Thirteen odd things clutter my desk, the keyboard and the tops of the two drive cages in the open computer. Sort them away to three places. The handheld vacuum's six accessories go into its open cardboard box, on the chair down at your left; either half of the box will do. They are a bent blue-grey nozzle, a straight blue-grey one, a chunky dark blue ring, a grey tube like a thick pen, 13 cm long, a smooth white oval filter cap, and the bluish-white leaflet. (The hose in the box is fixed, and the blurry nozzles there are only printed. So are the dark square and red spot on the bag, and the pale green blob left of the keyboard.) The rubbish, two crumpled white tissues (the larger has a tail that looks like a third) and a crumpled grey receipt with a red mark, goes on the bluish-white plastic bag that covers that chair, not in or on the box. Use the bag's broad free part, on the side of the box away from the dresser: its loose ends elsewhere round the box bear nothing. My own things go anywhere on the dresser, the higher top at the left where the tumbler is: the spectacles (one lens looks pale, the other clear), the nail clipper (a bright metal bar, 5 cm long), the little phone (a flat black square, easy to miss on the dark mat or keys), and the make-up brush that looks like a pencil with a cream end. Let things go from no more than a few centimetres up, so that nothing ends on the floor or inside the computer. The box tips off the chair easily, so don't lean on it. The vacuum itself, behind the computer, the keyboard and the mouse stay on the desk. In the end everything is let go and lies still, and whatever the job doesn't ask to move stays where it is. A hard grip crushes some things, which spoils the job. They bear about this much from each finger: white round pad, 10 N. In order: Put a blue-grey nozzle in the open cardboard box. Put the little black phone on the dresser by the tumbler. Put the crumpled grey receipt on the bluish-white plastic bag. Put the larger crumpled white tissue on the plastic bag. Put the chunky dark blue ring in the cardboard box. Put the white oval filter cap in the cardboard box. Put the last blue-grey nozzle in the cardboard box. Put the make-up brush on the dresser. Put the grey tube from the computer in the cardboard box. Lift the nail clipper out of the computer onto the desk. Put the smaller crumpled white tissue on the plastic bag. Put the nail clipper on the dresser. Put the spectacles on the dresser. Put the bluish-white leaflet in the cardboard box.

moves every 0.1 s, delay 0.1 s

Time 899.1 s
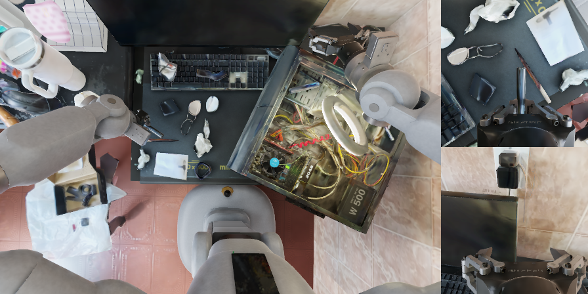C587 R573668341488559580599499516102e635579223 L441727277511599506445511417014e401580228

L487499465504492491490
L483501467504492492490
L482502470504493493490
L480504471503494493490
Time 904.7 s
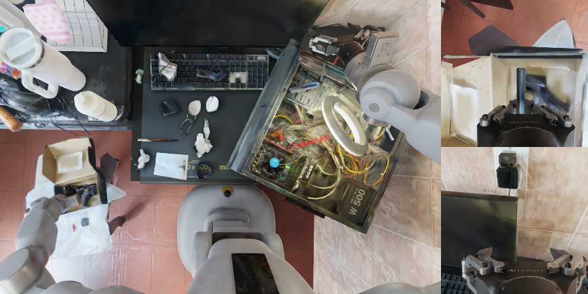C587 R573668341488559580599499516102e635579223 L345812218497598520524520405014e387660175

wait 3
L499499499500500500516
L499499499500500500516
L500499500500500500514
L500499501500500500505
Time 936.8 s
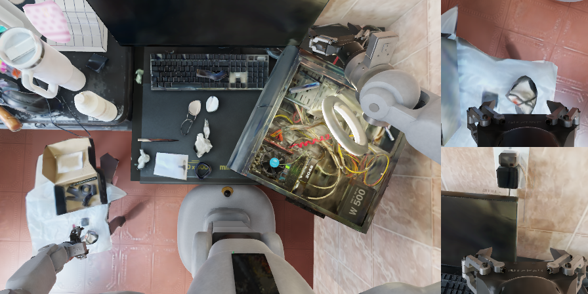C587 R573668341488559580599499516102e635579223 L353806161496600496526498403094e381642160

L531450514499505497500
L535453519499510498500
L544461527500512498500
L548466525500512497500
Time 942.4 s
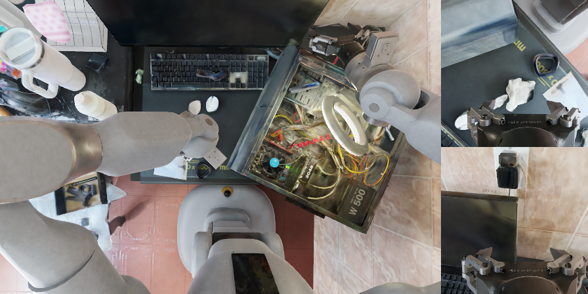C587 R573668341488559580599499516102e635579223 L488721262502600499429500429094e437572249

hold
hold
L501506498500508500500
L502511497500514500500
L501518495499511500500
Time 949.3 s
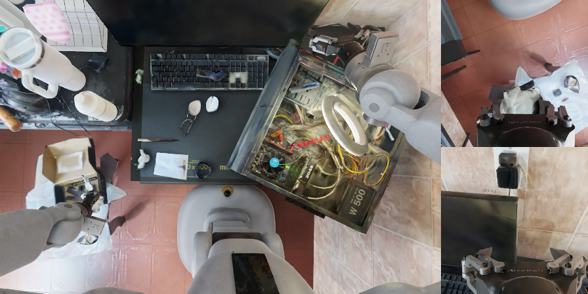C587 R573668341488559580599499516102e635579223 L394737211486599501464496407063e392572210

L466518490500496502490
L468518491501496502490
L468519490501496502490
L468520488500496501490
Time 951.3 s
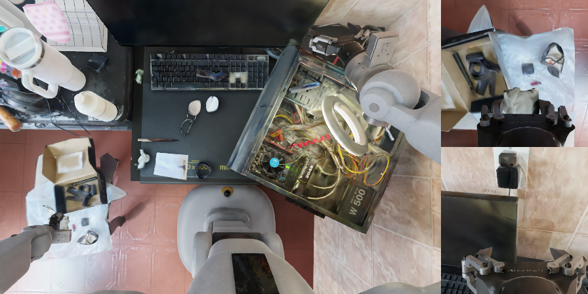C587 R573668341488559580599499516102e635579223 L340781183477597497499497400063e374619177

L484525481501494502490
L484525480501494502490
L484525482501494502490
L484525480500495502490
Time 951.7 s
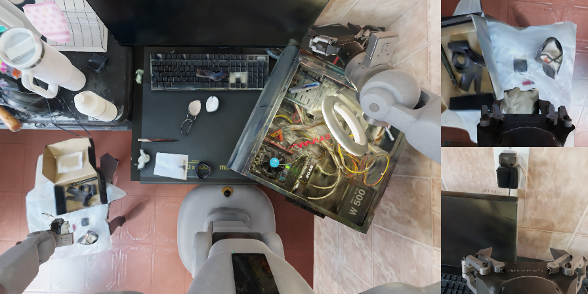C587 R573668341488559580599499516102e635579223 L336792175475597497508499400063e376631167

L484526480501495502490e513534478
L485526479501495502490e515536480
L489515487500496501490
L490514495
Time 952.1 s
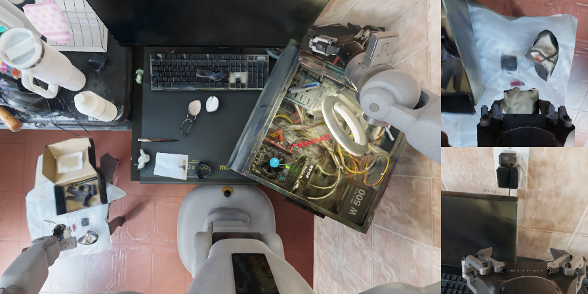C587 R573668341488559580599499516102e635579223 L332803166474597496514499401063e381645159

L491518498500499501490
L497521492
L495511494
L494507498
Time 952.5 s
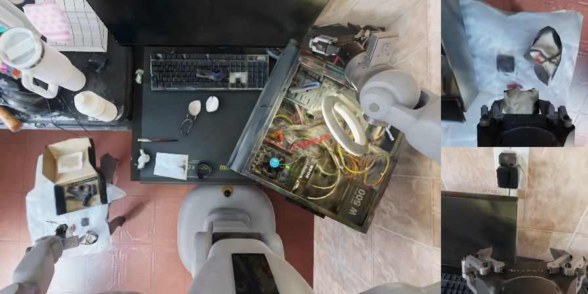C587 R573668341488559580599499516102e635579223 L330810165474596495516499401063e385653158

L496510499
L501512499
L498508499
L497506500
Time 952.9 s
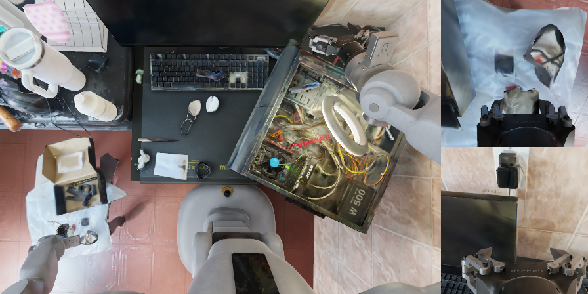C587 R573668341488559580599499516102e635579223 L330813165474596495516499401063e388658158

L498506499
L500506499
L499505499
L499506500
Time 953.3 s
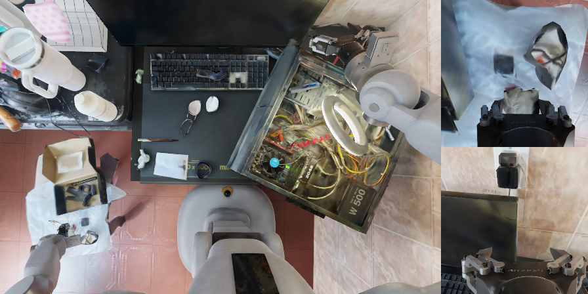C587 R573668341488559580599499516102e635579223 L329816165474596495516499401063e390662159

L499504500
hold
hold
hold
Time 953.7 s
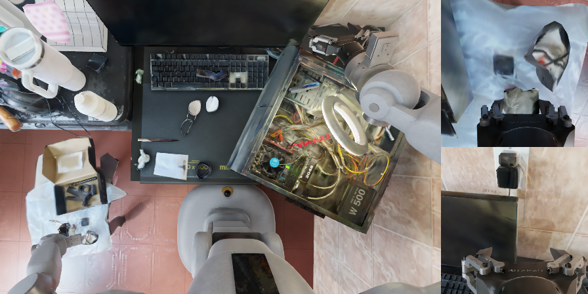C587 R573668341488559580599499516102e635579223 L329817165473596495516499401063e391664160

hold
hold
L500499500500499500516
L500499500500499500516
L500498500501500501514
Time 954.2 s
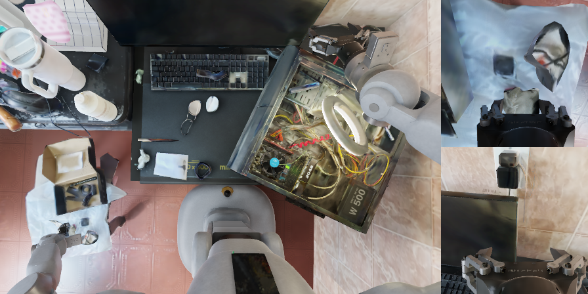C587 R573668341488559580599499516102e635579223 L329817165474596495516499401064e391664160

L498497500500500501505
L503475500
L507452503
L515443506
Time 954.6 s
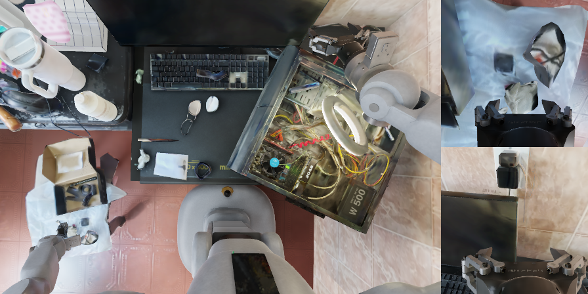C587 R573668341488559580599499516102e635579223 L329814164473596495517500402078e388659158

L531449511501501497500
L541455513501499496500
L543457515501497496500
L550464519501496495500
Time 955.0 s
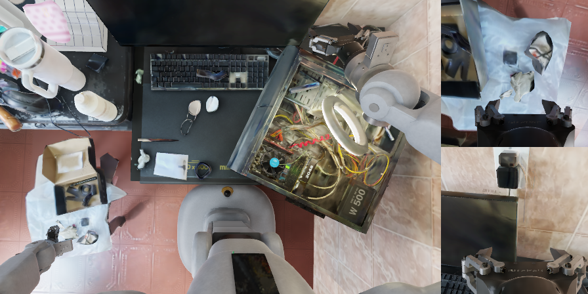C587 R573668341488559580599499516102e635579223 L333790167472596495519500402078e376629164

L552467517500497496500
L554469519500496496500
L554469516500496496500
L552469515500496496500
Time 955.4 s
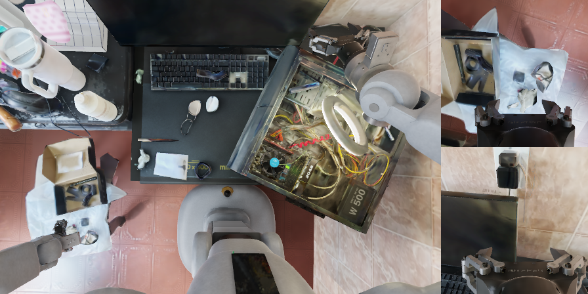C587 R573668341488559580599499516102e635579223 L353774178477597496526503404078e375610189

L552469514499495496500
L550468517500495497500
L550467518501496497500e519470534
L549470516500496496500e518472528
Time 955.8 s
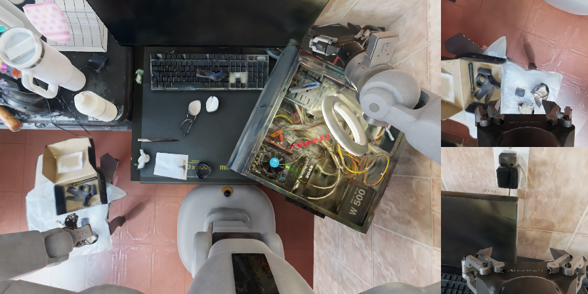C587 R573668341488559580599499516102e635579223 L371761186480598496533503406078e381598206

L547473516500496496500
L540477513500496497500
L535481511500497498500
L532483511500497498500
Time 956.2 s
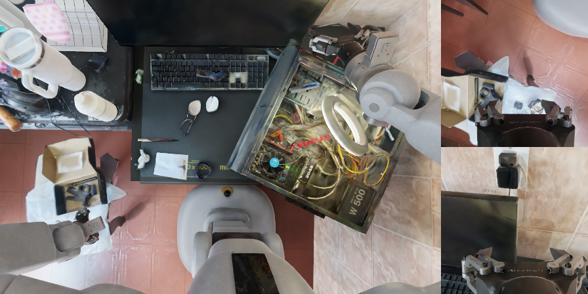C587 R573668341488559580599499516102e635579223 L387750193484599496539502408078e387587213

L532483513501497498500
L532484513501497498500
L533485512500497498500
L533485514500497498500
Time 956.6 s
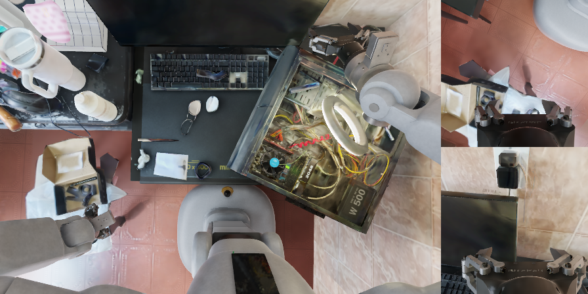C587 R573668341488559580599499516102e635579223 L399744198486599496543502410078e389581214

L533485514501497498500
L533486514501497498500
L533487513501498498500e510492509
L533488514501498498500e512493514
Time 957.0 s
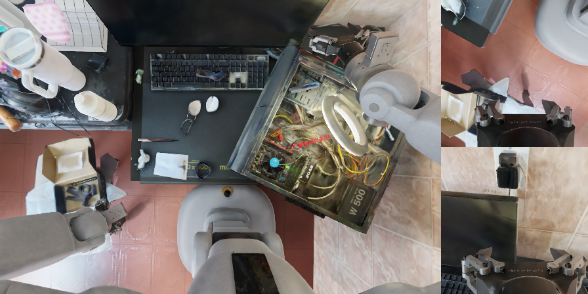C587 R573668341488559580599499516102e635579223 L411738204488599497548503412078e391578213

L534488512500497498500
L533489513500497498500
L534490515501498498500e513496515
L534491514501497498500e518495523
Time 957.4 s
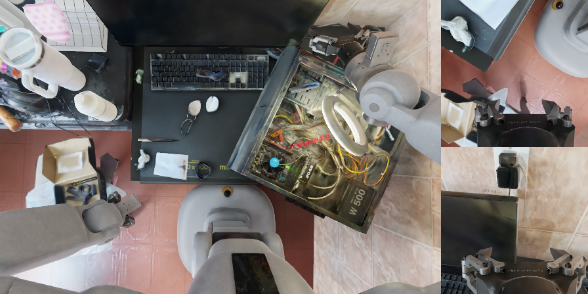C587 R573668341488559580599499516102e635579223 L424734210491600497552503415078e394576217

L534491513500498498500
L534492513500498498500
L533493514501498498500e522497524
L534494513501498498500e530494530
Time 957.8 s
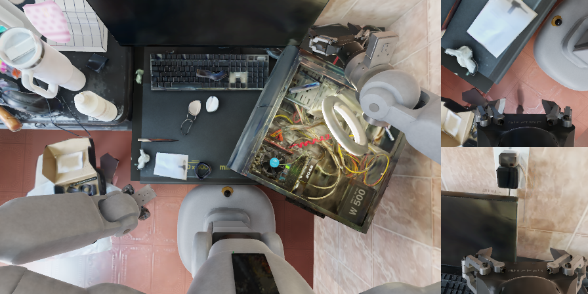C587 R573668341488559580599499516102e635579223 L435731216493600498556502417078e398576222

L533495514500498498500
L534496513500497498500
L532497516501498499500e527498523
L533497515501498498500e533495525
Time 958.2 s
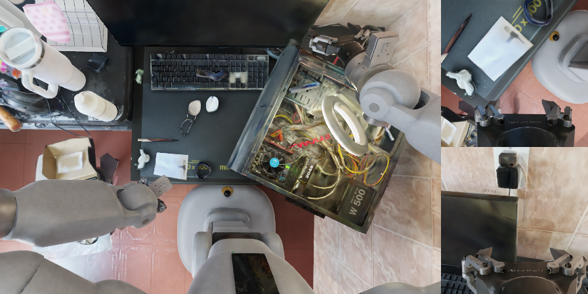C587 R573668341488559580599499516102e635579223 L450728222495600498561502420078e407575233

L532497516501498498500
L532497515501498498500
L533497515501498499500
L533497515501497499500e529498516
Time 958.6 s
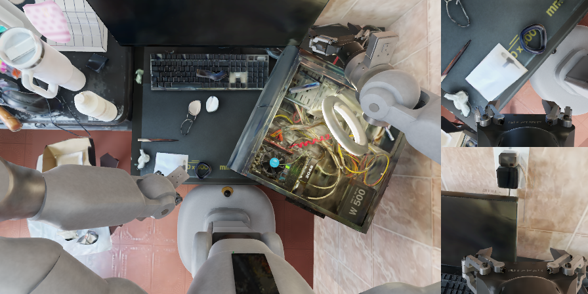C587 R573668341488559580599499516102e635579223 L461727228498600500563501422078e417574240

L534497516501497498500e529496514
L533497516501498498500
L532498515501498498500
L520499510
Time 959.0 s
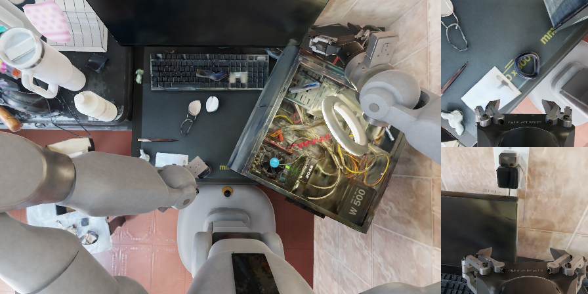C587 R573668341488559580599499516102e635579223 L475726235500600501567501426078e428574246

L518499508500498499500
L518498507e517497505
L519498509500499499500e517497505
L514499507
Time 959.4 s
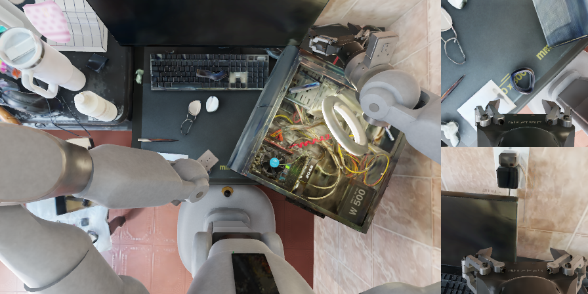C587 R573668341488559580599499516102e635579223 L483725238501600501569500427078e433574248

L510503505
L507507501
L506507500500499499500
L505506501
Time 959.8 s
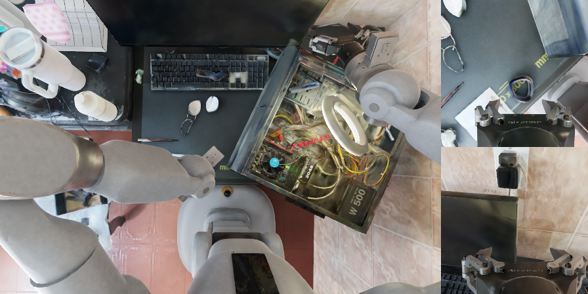C587 R573668341488559580599499516102e635579223 L486726241501600502569500428078e436575250

L505505501
L505505501
L505505500e498510504
L504505500e496511504
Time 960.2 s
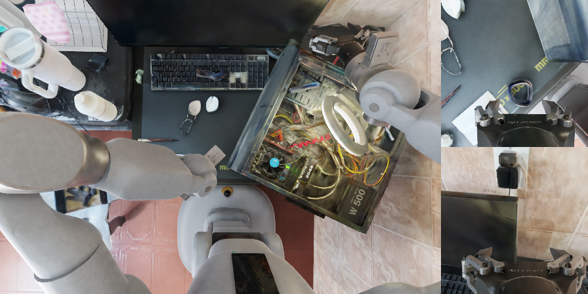C587 R573668341488559580599499516102e635579223 L488728242502600502570500428078e437577251

L503503499
hold
hold
hold
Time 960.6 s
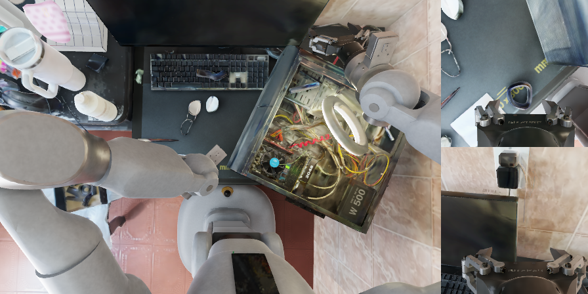C587 R573668341488559580599499516102e635579223 L489729242502600502570500428078e437580252

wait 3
L499510500
L498518500500501500500
L497520501
L499511501
L500509501
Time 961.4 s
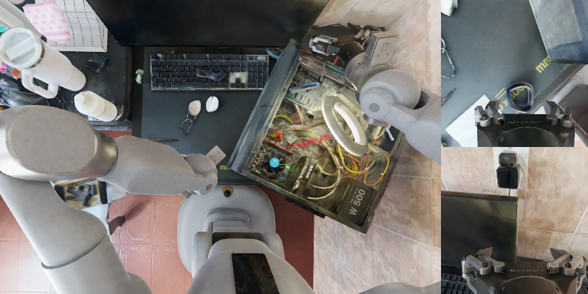C587 R573668341488559580599499516102e635579223 L488735241502600501569500428078e437585255

L501509501e496513503
L499510500e494515503
L500508500
L501506500
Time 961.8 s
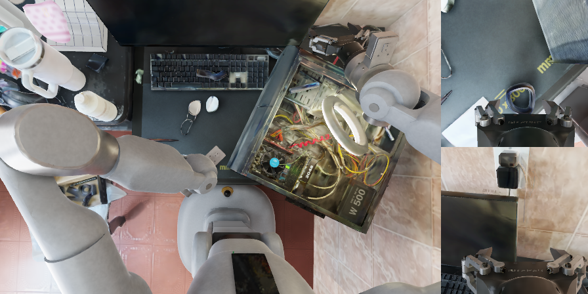C587 R573668341488559580599499516102e635579223 L488739241502600501569500428078e436589256

L501506501
L501506502
L500506501
L500505501e496508501
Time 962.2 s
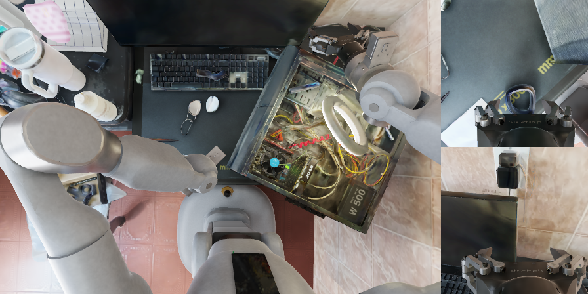C587 R573668341488559580599499516102e635579223 L488741242502600501569500428078e436591256

L500503500e496506500
hold
hold
hold
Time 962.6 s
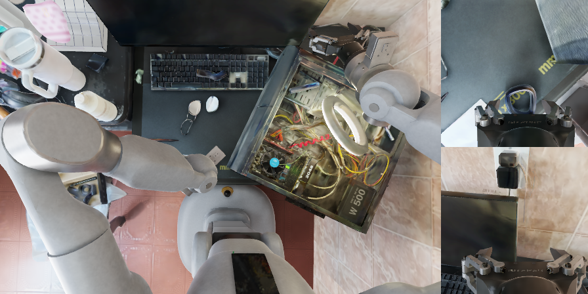C587 R573668341488559580599499516102e635579223 L488742242502600501569500428078e436593257

hold
L500500500500501500460
L500500500500501500460
L500500500500500500460
L500500500500500500460
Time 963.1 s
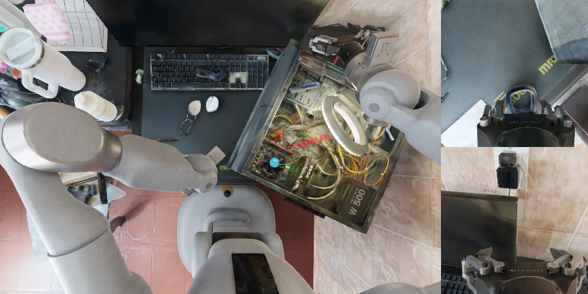C587 R573668341488559580599499516102e635579223 L488742242502600502569500427054e436593257

L500500500500500500460
L500500500500500500460
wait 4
L495477499
L490454498501501500490
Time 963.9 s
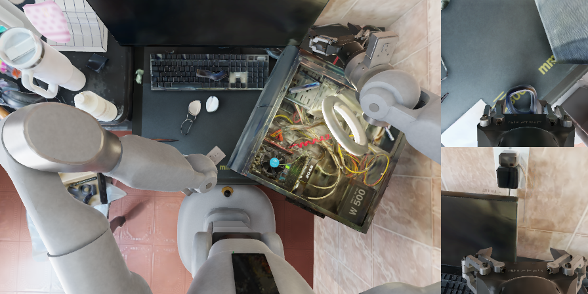C587 R573668341488559580599499516102e635579223 L488741242502600501569500428054e434591256

L479462495502504499490
L470483489502506499490
L462495485501505499490e475484481
L464496487501505499490e477484480
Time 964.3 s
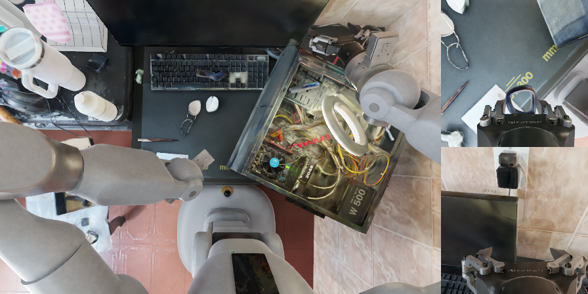C587 R573668341488559580599499516102e635579223 L479729241503600505564502423054e424580247

L463497488502504499490
L465498488502504499490
L466498487501504499490
L466497489502504499490
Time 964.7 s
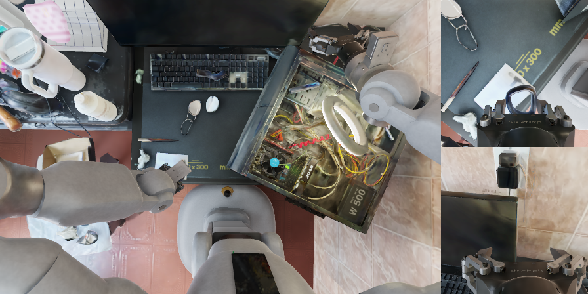C587 R573668341488559580599499516102e635579223 L464728237505600508558504419054e414575238

L465498490502504499490
L466499488502504498490
L465501490502504499490
L465502489502504499490e493488483
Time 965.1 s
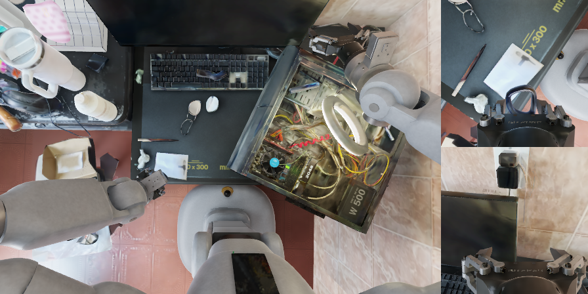C587 R573668341488559580599499516102e635579223 L450728234508599511552506415054e406570228

L465504490502504499490
L464505491502504499490
L464506492503504499490
L463507492503504499490
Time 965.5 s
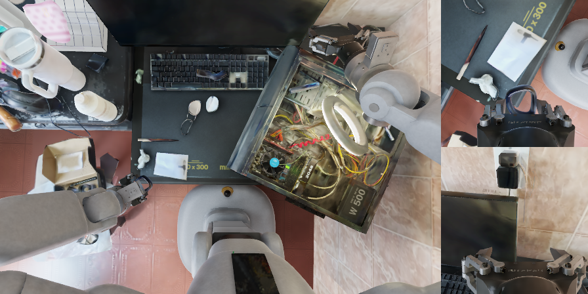C587 R573668341488559580599499516102e635579223 L436729230511598514545508411054e404567223

L464509492502504499490
L464510493502504499490
L464511493502504500490
L464513491502504500490
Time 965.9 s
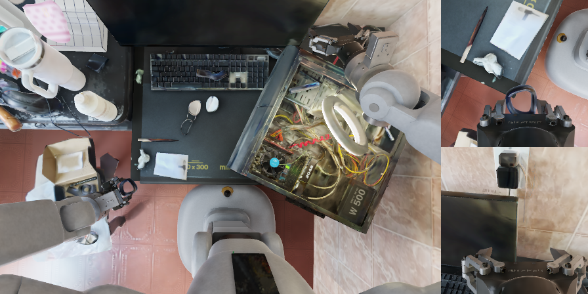C587 R573668341488559580599499516102e635579223 L422732227514598517538511408054e402568221

L465514492503504499490
L464514492502504499490
L464515493502504500490
L464515494503504500490
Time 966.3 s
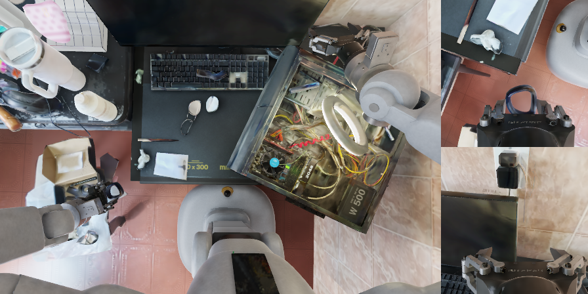C587 R573668341488559580599499516102e635579223 L409738223517597519532513406054e397573220

L465516492502503499490
L465517493502503500490
L465518494502504500490
L466518493502503499490
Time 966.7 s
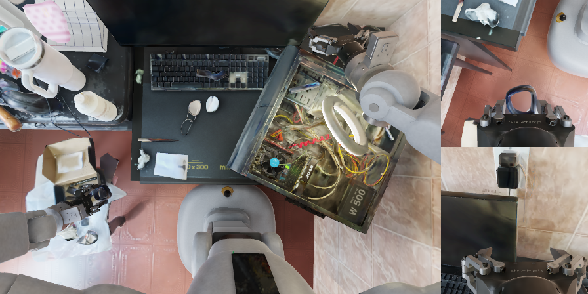C587 R573668341488559580599499516102e635579223 L396744220519596521526516405054e391581217

L465518493502503500490
L465518493502503500490
L466518494502504500490
L466518495503504500490
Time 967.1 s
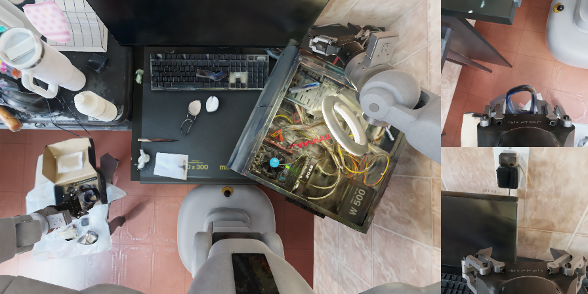C587 R573668341488559580599499516102e635579223 L384751217522595522522518404054e385590211

L467518495503504500490
L466519494503504500490
L466519496503504499490
L466519495503504499490
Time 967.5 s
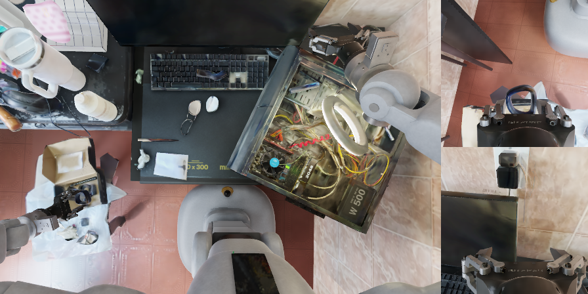C587 R573668341488559580599499516102e635579223 L372759214525594524515521403054e379599202

L465519496503505501490
L466519496502505501490
L469518497497504507490
L470516498492504515490
